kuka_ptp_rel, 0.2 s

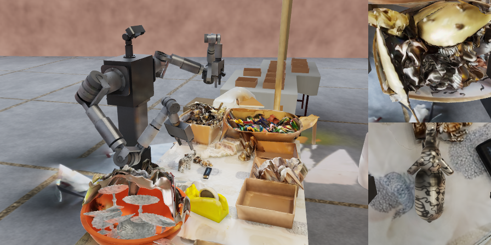R joints 139 -76 -109 -104 53 120 -20, 406 -170 144, 19 38 -91, 91 -42 1, 80. L joints -156 -61 127 -115 -83 134 -72, 423 407 350, 1 0 -100, -1 -100 0, 80. Camera 949 -1675 859, -32 88 -34, 94 34 0

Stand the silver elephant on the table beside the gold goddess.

R: PTP_REL {A1 -0.07, A2 0.04, A3 0.13, A4 0.07, A5 -0.07, A6 0.08, A7 -0.13}
